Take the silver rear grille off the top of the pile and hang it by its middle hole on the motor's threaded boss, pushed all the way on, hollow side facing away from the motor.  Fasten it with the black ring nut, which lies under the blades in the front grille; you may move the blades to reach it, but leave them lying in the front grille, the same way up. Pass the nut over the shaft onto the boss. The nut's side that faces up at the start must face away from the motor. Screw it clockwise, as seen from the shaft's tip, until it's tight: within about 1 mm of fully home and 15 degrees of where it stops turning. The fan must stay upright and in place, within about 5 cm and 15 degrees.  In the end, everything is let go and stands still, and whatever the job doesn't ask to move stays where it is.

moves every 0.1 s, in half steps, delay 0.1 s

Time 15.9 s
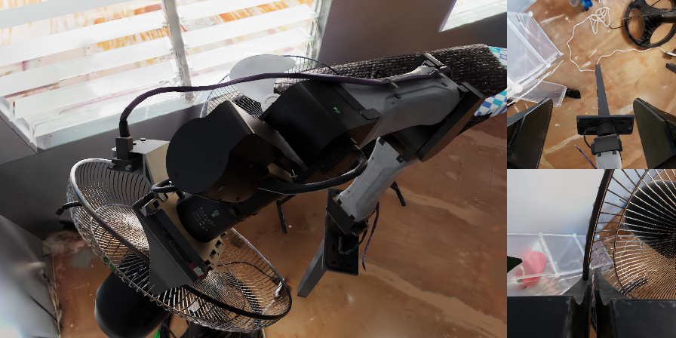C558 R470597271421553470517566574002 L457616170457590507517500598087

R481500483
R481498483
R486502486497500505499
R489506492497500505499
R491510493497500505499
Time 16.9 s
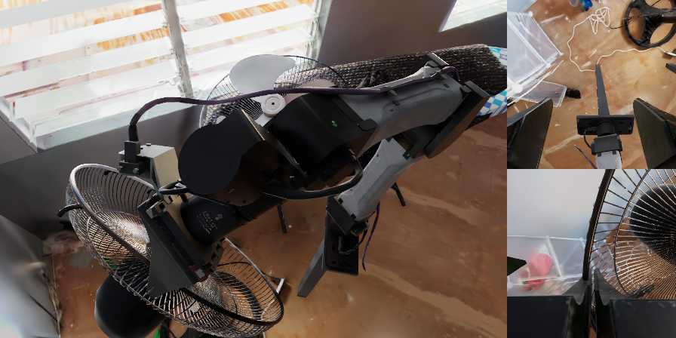C558 R470599270418547468512570570002 L457616170457590507517500598087

R498508498493500505499
R496508499
R493508495
R493510495
R495510495
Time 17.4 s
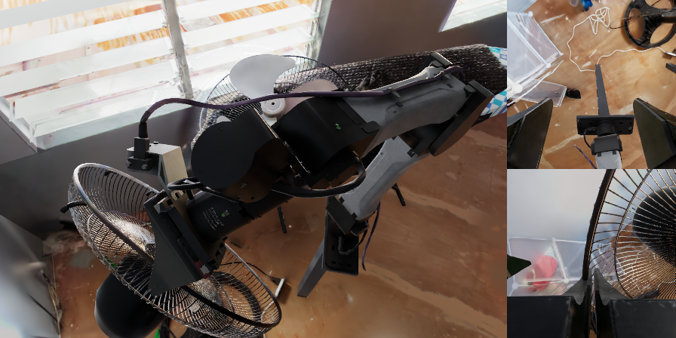C558 R470599271416543467510573568002 L457616170457590507517500598087

R495510495
R495510495
R497510496
R497510496
R498508498
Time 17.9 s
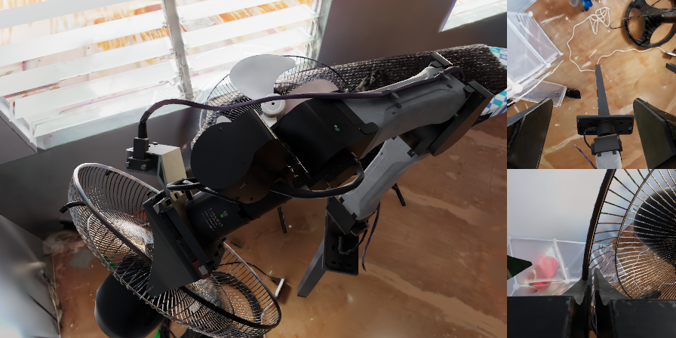C558 R470599270416542467510573568002 L457616170457590507517500598087

R498508498
R498508498
R498508498
R498508498
R498508498
R498508498
R500508498
R500508500
R500500500500500500499
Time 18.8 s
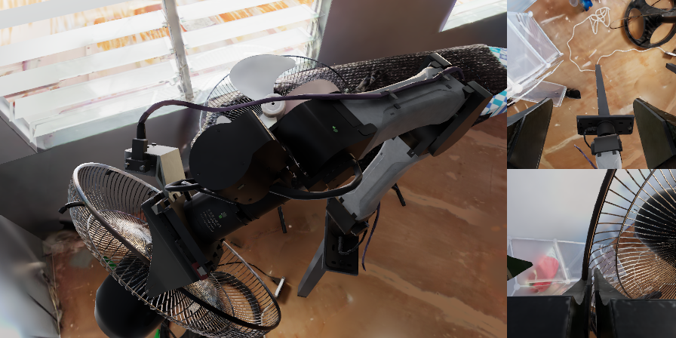C558 R469599270416542466510573567003 L457616170457590507517500598087

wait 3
R500500500500500500525
R500500500500500500525
R502500502500500500519
R507500503
R507500503
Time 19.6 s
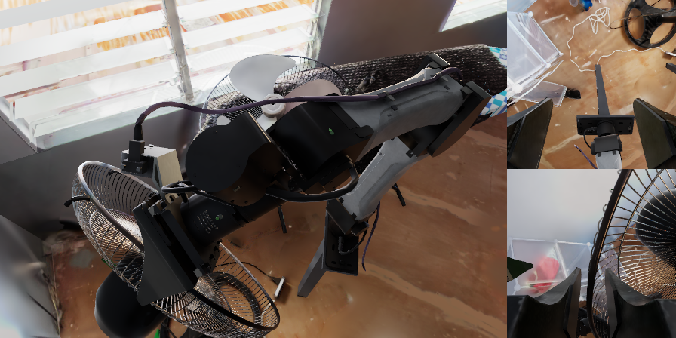C558 R468599270416542466510573567026 L457616170457590507517500598087

R507500503
R507500503
R532486513500500500513
R556474524500500500513
R580462532502500498508
R567470530
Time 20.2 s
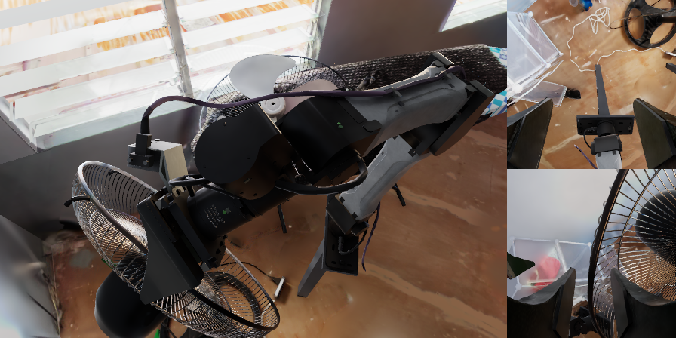C558 R473596272415540466508574567039 L457616170457590507517500598087

R563482541509510491500
R558488560514520486500
R549492555512520486500
R527504571514526486500
R505524582518530483500
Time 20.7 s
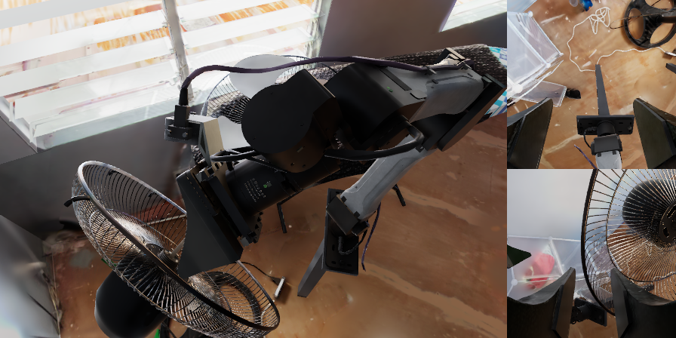C558 R482593279416546472515570570039 L457616170457590507517500598087

R496530578518530483500
R486534581519532481500
R482538580519530481500
R478540578519530481500
R480544580521530479500
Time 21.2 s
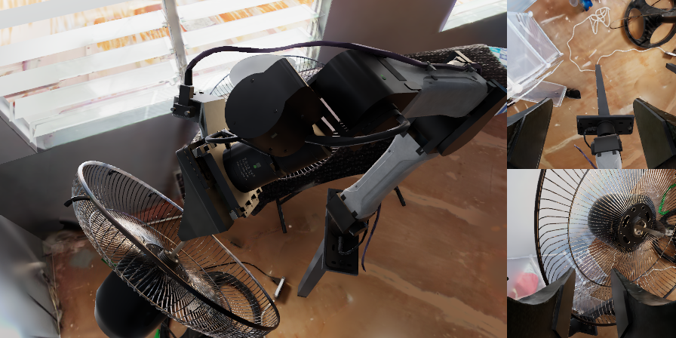C558 R477600293418556492535561571039 L457616170457590507517500598087

R482546582521528477500
R483548584521528477500
R487546587521526477500
R491544586518526475500
R493548588518526473500
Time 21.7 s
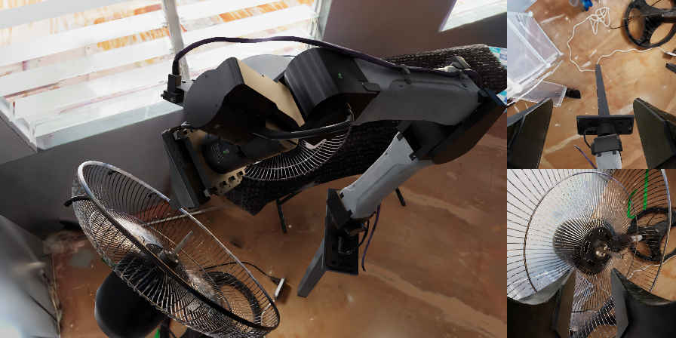C558 R472608308425565510554550568039 L457616170457590507517500598087

R500538563515518477500
R504534562515516477540
R507536570515518477540
R505546586514524474533
R508538566513518478510
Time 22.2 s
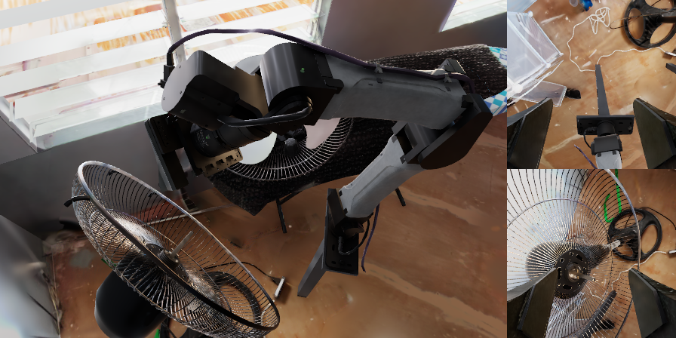C558 R470615321435572523567540562082 L457616170457590507517500598087

R514542565510516474506
R519546570510518472500
R521556584509522468500
R519550560508516470500
R525552559505516469500
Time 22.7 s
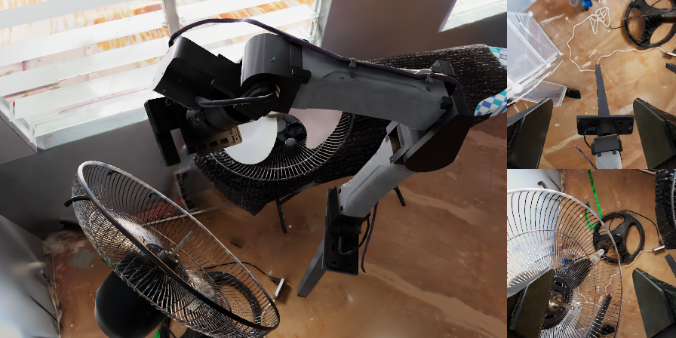C558 R469621335446577533578532554087 L457616170457590507517500598087

R530554564505516467500
R537560579505522465500
R533550558503514469500
R539552555501514469500
R544556560499516468500
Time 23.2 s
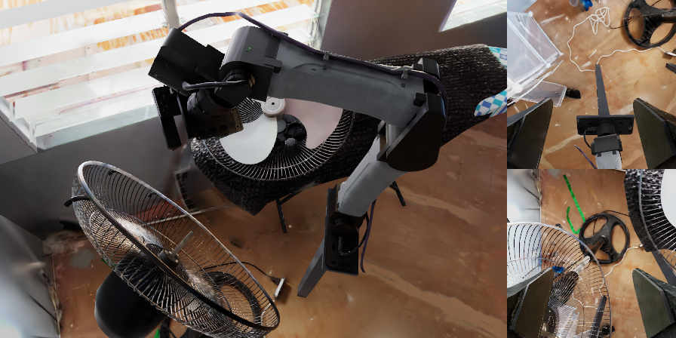C558 R471627347457582539586524545087 L457616170457590507517500598087

R549566571498520464500
R542558550497514466500
R547556545495512466500
R554556548493514467500
R562560561491518465500
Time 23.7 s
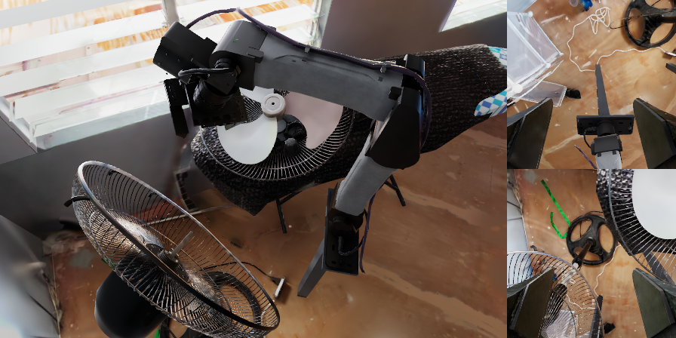C558 R475635360471586543593515534087 L457616170457590507517500598087

R555554540491512469500
R556556534489510467500
R560556535487512468500
R568562546485516466500
R560554533485512470500
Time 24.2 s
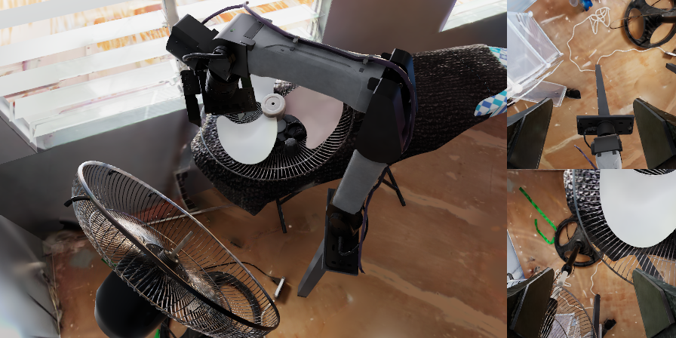C558 R482642373485589543598506521087 L457616170457590507517500598087

R563554525483512470500
R567552526482512472500
R576560533479514469500
R566554522480512473500
R565552516478510473500
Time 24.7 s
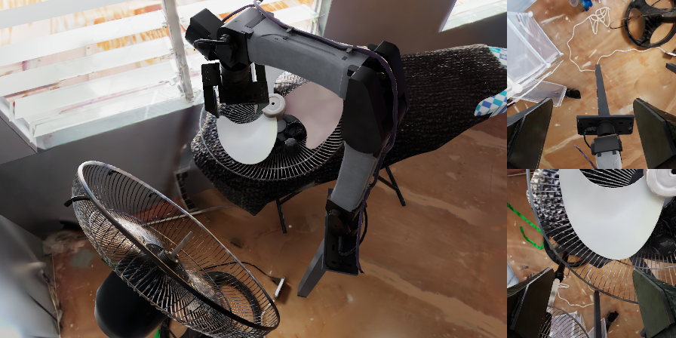C558 R492649384498592539600498509087 L457616170457590507517500598087

R569552516478510475500
R574556521476512473500
R567550514478512475500
R556544508479508479500
R547536503479504483500
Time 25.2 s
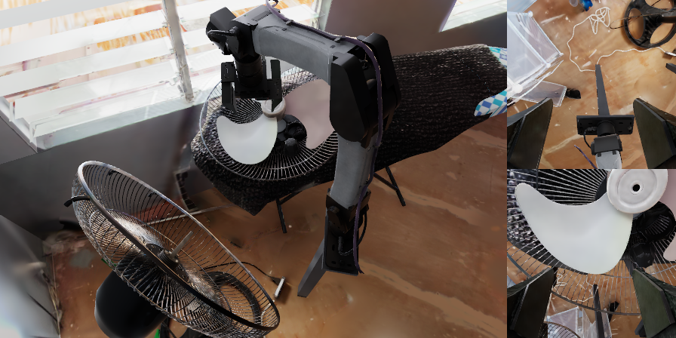C558 R501656392508594532600492501087 L457616170457590507517500598087

R545534501481504485500
R543532502481504485500
R534528497483502484500
R529526493484502486500
R527524492484502488500
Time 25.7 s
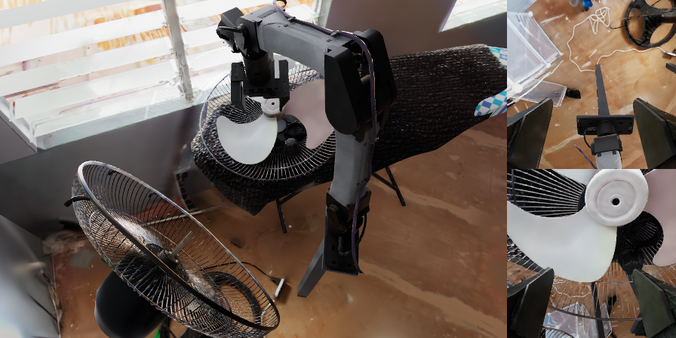C558 R506660395512595527599488498087 L457616170457590507517500598087

R527520494486502488500
R525520494486502488500
R525520494486502488500
R521516493486502490500
R517512491488500490500
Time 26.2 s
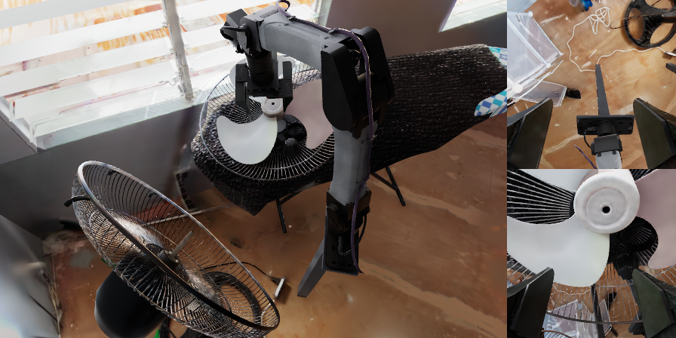C558 R509662397514596525599487496087 L457616170457590507517500598087

R512508488489500492500
R510508486491498491500
R510506486491498491500
R510506488491500491500
R509506491491500493500
R507502491493500493500
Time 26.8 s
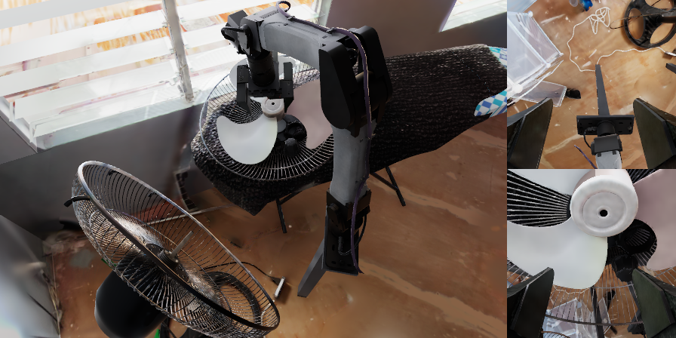C558 R509664397515596523599485496087 L457616170457590507517500598087

R509496491495500495500
R507494491
R505496493
R504498497
hold
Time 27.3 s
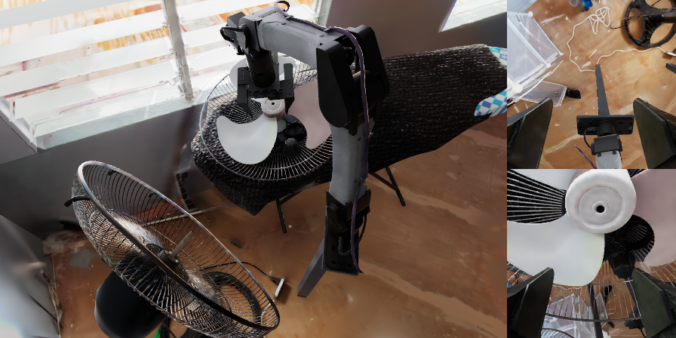C558 R510664395517596520599483497087 L457616170457590507517500598087

hold
hold
R505502532
R509506557504500501500
R512508563
R516526550
